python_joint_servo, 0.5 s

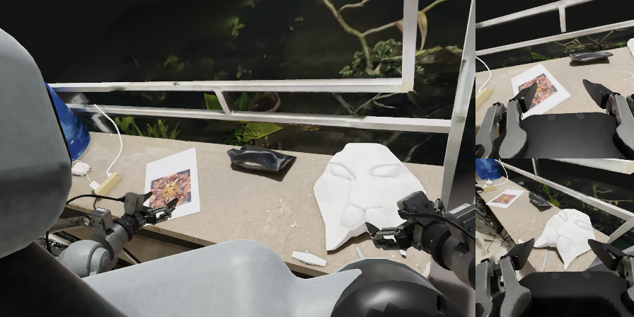R joints -114 78 73 134 19 -29 -42, 302 -322 190, 79 24 -57, 29 -96 -1, 100. L joints 69 -58 -27 -108 -16 29 20, 548 217 150, 80 -36 -47, -46 -88 -12, 85. Camera -75 -183 848, 69 17 -70, -9 -94 -32
right.servo_j([-1.998, 1.357, 1.270, 2.340, 0.326, -0.503, -0.739])
right.gripper.move(0.100)
left.servo_j([1.198, -1.011, -0.472, -1.878, -0.287, 0.505, 0.353])
left.gripper.move(0.085)

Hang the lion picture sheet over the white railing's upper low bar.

left.servo_j([0.896, -0.760, -0.243, -1.660, -0.253, 0.517, 0.670])
left.gripper.move(0.069)
